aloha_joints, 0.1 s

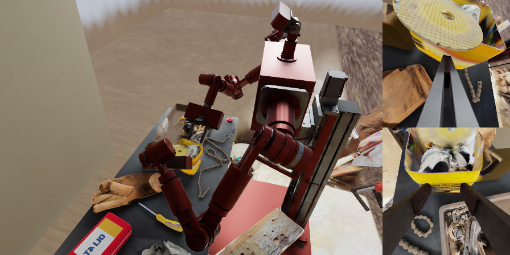R joints 139 -99 -131 -88 48 83 -17, 313 105 85, 16 72 -67, 98 -21 0, 51. L joints -114 -59 116 -118 -79 94 28, 333 239 78, -12 -67 -73, -97 -7 22, 0. Camera 86 934 865, 21 -75 -63, -96 -27 -1
[-1.986, -1.035, 2.025, -2.063, -1.385, 1.642, 0.490, 0.00, 2.429, -1.725, -2.282, -1.543, 0.843, 1.446, -0.299, 0.54]

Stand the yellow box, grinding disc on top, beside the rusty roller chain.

[-1.973, -1.041, 2.022, -2.062, -1.385, 1.633, 0.497, 0.00, 2.415, -1.724, -2.286, -1.537, 0.839, 1.422, -0.304, 0.53]
